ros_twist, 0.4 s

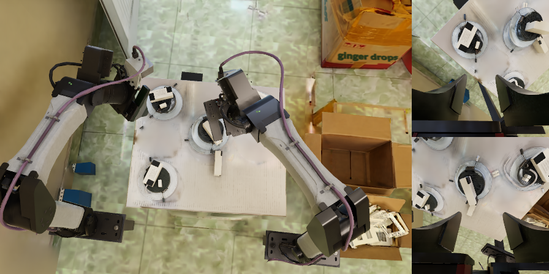R 295 -68 153, 28 26 -92, 42 -90 -12, 84. L 336 190 141, 33 -51 -80, -66 -73 20, 58. Camera 31 -28 1037, 25 3 -97, 11 -99 0

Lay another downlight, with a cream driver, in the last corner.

right_twist: {linear: {x: 0.008, y: 0.095, z: -0.068}, angular: {x: -0.15, y: 0.01, z: 0.08}}
right_gripper: {position: 0.084}
left_twist: {linear: {x: -0.046, y: 0.054, z: 0.062}, angular: {x: -0.08, y: 0.19, z: 0.41}}
left_gripper: {position: 0.076}
